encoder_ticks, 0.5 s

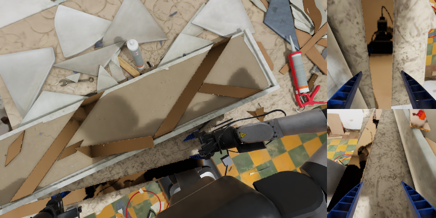R joints -28 -87 83 -134 51 -5 -12, 141 -91 59, 8 80 -59, 100 -10 1, 78. L joints 36 93 12 -96 -86 -59 22, 206 551 56, -1 0 -100, -97 25 1, 79. Camera 313 -40 795, 9 -5 -100, -49 -87 0
1724,1058,2989,522,2629,1990,1910,78,2459,3108,2188,958,1068,1377,2298,79

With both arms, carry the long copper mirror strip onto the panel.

1725,1058,2989,523,2627,1990,1909,78,2366,3095,2076,983,1049,1400,2298,80
